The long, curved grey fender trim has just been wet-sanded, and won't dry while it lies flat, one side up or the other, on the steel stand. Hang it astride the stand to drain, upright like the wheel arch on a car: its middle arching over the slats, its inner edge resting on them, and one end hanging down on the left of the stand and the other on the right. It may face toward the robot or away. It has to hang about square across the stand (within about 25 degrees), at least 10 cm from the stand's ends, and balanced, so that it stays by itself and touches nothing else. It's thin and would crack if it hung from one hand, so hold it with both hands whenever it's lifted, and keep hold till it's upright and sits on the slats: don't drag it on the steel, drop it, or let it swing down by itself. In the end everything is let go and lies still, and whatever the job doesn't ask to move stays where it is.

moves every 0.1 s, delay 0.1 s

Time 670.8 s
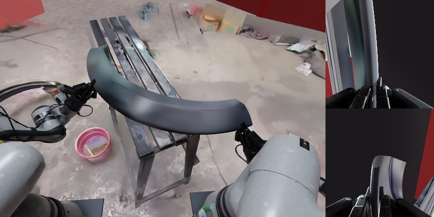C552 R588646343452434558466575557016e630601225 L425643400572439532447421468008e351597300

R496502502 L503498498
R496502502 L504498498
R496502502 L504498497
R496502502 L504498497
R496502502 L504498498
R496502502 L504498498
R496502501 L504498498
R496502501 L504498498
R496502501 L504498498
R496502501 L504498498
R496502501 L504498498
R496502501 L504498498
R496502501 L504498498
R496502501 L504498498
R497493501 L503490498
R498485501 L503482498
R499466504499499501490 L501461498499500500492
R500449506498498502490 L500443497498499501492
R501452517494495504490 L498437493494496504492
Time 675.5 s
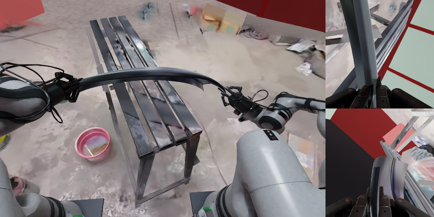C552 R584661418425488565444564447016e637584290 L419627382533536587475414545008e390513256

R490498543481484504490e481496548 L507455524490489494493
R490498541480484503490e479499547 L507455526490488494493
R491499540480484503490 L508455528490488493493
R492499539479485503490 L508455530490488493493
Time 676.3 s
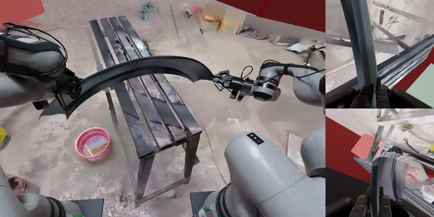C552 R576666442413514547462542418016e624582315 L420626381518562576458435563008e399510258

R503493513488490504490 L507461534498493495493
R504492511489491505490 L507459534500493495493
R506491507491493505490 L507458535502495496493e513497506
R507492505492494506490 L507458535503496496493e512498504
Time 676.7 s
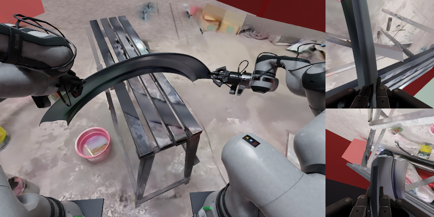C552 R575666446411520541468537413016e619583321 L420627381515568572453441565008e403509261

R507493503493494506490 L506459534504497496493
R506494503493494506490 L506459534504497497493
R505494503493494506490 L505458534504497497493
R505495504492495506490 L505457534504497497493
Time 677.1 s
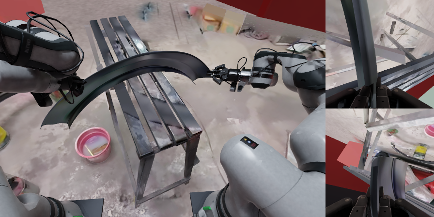C552 R574666449410523538471534411016e616584324 L420628381514571569450445566008e406509263

R507494502493495507490 L506457534505497497493
R508494500494496507490 L506457534506498497493
R509494497495497507490 L506457534507499497493
R510494495496497507490 L505457534508500497493
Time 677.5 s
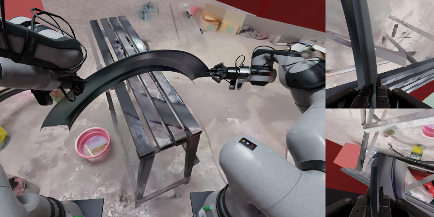C552 R573666451410525536473532409016e614586327 L420628381513573567448447567008e407509264

R510493494496497507490 L505457533508500498493
R510493494496497507490 L505457533508500498493e498500494
R509493494497498506490 L505459531508499497493
R507494495498498505490 L504465525508499497493
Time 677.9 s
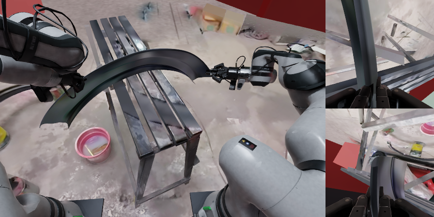C552 R575666451409522535471527408016e614588327 L422622386513571569449445566008e407509264

R504493495500497503490 L502475517506499497493
R500493495501497502490 L498484509504499497493
R498495495 L497492504502498498492
R497498497 L497497500
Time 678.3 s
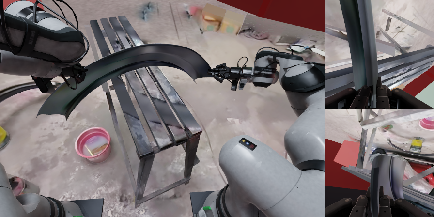C552 R576664450408520533472526407016e614590327 L422617390514568572448443564008e407509264

R498500498 L498500499
L499502499
L499503499
L500503499
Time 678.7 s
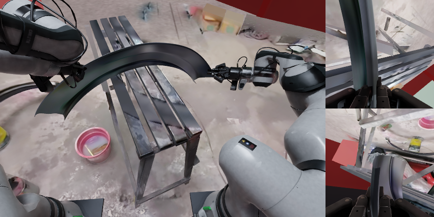C552 R576665450408520533473526407016e614590327 L422616390513568572447443563009e407509263

L500503499
L500503499
L500503499
L500503499
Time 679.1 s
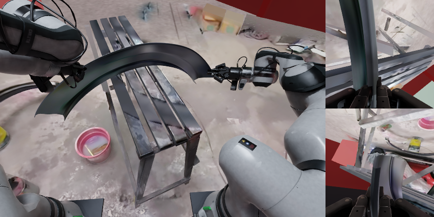C552 R576665449407520532473526407016e613590327 L422616390513568572446444563009e407509263

L500502500
hold
hold
hold
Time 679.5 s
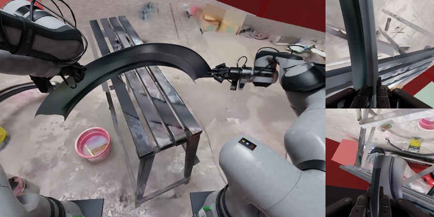C552 R576665449407520532473527407016e614590327 L422617389513568572446444563009e407509263

R500504500 L500507500502501500492
R500510500502501501490 L500512500
R500515501 L501517499503501501492
R500518501503501501490 L501517499503501502492
R500516502503501501490 L502513500502501502492
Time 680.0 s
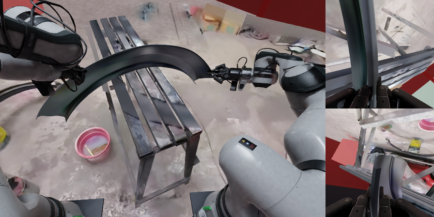C552 R576667449408520533473528408016e614591327 L421621389514566574445443561009e409509264

R500515504 L502511500502502502491
R500513504 L502510501501502502491
R500513505 L503510500e512499504
R499512505 L502508500e512499504
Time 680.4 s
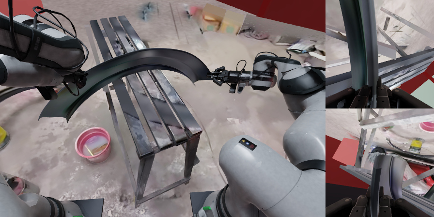C552 R576670448408518534473530409016e613594327 L421624389513565575446442560009e411508265

R499512505 L502509499
R498512505 L502511499
R498510505 L502509498
R499508505 L502507498
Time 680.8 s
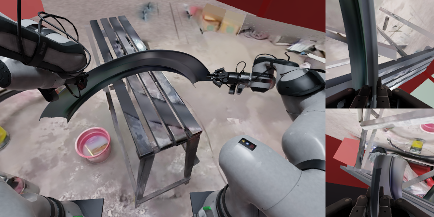C552 R576672449408518534472530409016e613595327 L421626390513564575446441560009e414508266

R499506504 L502504498
R498506504 L502504497
R498506504 L502504497
R498506503 L502504497
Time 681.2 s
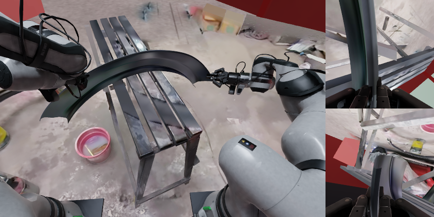C552 R576672449408518534472531409016e612596327 L421626390513564575446441560009e414508266

R499506503 L502504497
R499505502 L502503497
R499505501 L501503497
R499504500 L501504497
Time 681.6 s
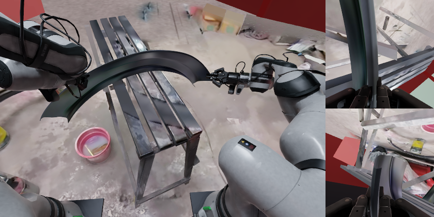C552 R576673450408517534472531409016e612598328 L422626390514564575447441560009e414508266

R499504499 L500504497
R499504499 L500504497
R499504499 L500504497
R499504499 L500504497
R499504499 L500504497
R499504499 L500504497
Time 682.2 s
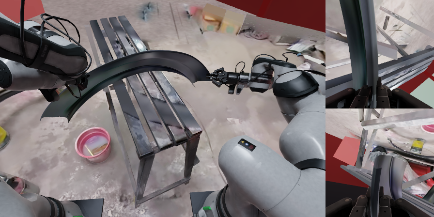C552 R576673450408517534472531409016e611598328 L422626390514564575447441560009e414508267

R499503499 L500503497
R499503499 L500503497
R499503499 L500503497
R499503499500500500533 L500503497500500501540
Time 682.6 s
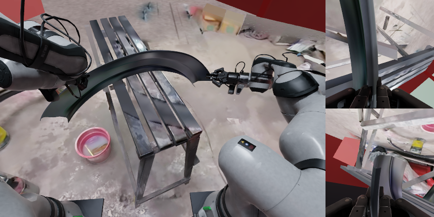C552 R576673450408517534472530409016e611598328 L422626390514564575447441561009e414508267

R499503499500500500533 L500503497500500501540
R499503498500500500532 L500502498500500501539
R503500501501501500523 L496499501501499501529
R509495503502502500513 L494498502501499501520
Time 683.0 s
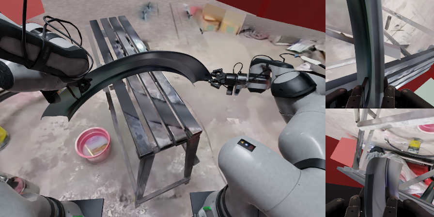C552 R573675449407518531474529408046e611599328 L423628388514565574447442562039e414508267

R512493504502503500500 L494497503501499501511
R511493504502503500500 L494496503
R508493504502502500500 L494496503
R503494504 L496496503
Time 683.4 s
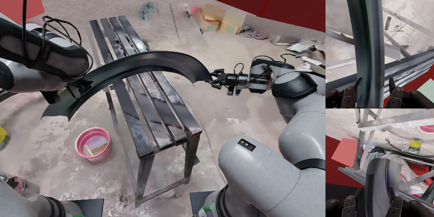C552 R576675449407518533473529408049e611599328 L422628388514565574447441561050e414508267

R499495504 L498496503
R497497503 L499497503
R497499501 L500498502
R498501500
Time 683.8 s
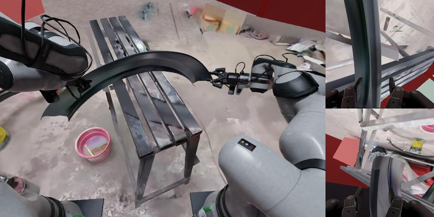C552 R576673450407517534472531409049e612599328 L422627389513565575447441561050e414508267

R498501500
R505500497 L499496494
R513499495 L498491488
R527496490 L497481477
R539494485 L495473466
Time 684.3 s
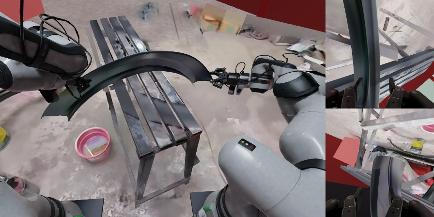C552 R578673450408517535472531409049e612598327 L421625388512565575447441561050e413508264

R538494484 L497473466
R540493481 L498470462e481503441
R536494481 L499471461e482506441
R533496481499497499500 L500474462
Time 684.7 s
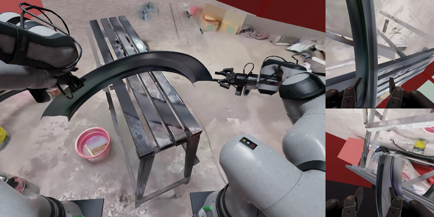C552 R590670446409516537469532410049e616598324 L419618380512566575447440561050e408509253

R528497483498497499500 L500478467
R523498484498496499500 L500482472
R519499485498496499500 L500486476
R517501487497496499500 L500490479
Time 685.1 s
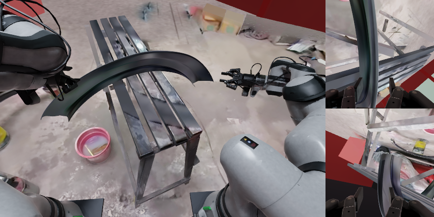C552 R598668443408516537470533411049e617598323 L418611373512565575447440560050e404511242

R515502488497497500500 L501492482
R513503489497497500500 L501494484
R512503489497497500500 L501494485
R512504489496498500500 L501495485
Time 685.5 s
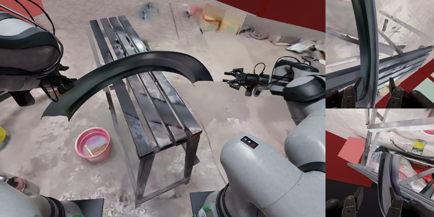C552 R600667442408517536471534410049e618598322 L417609370513565575447440560050e401512237

R513504489496498501500 L502495486
R511505489497498501500 L502497488
R508505490497497501500 L503498490
R506506492497497501500 L503500492
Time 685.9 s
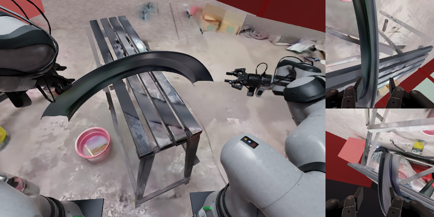C552 R602667441408517536471533410049e618599322 L417607368513564575446441560050e400513234

R504507493497498500500 L503501493
R503507494497498500500e495509503 L502502494
R502507494497498500500 L502503494
R503506496497498500500 L503502495
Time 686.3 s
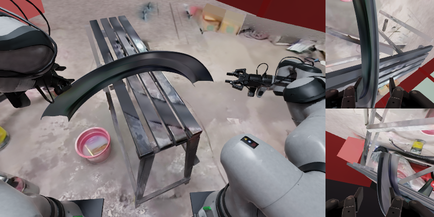C552 R603668439408517534472532409049e618600322 L417607367513565575447440560050e399514233

R503503499 L503501497
R503501501 L502500498
R502500501
hold
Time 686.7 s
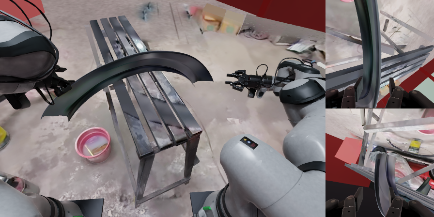C552 R603669440407517534472530409049e617601323 L418607366513565575447441561050e399514233

hold
hold
hold
hold
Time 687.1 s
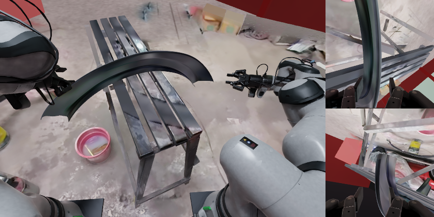C552 R604669440408518534473531409049e616601323 L418607366513565575447441561050e399514232

hold
hold
hold
hold
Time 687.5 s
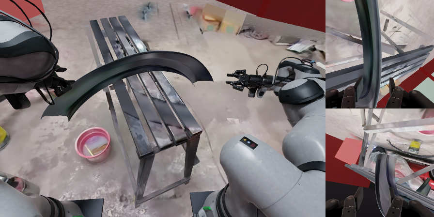C552 R604669440408518534473531409049e617602323 L418607366513565575447441561050e399514232

hold
hold
hold
hold
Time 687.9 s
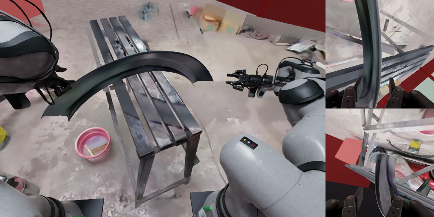C552 R604669440408518534473531409049e617602323 L418607366513565575447441561050e399514232

hold
hold
hold
hold
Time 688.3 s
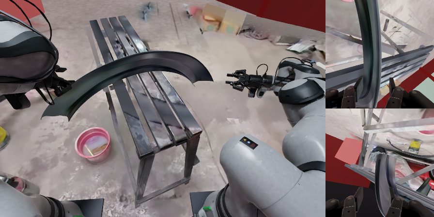C552 R604669440408518534473531409049e617602323 L418607366513565575447441561050e399514232

done
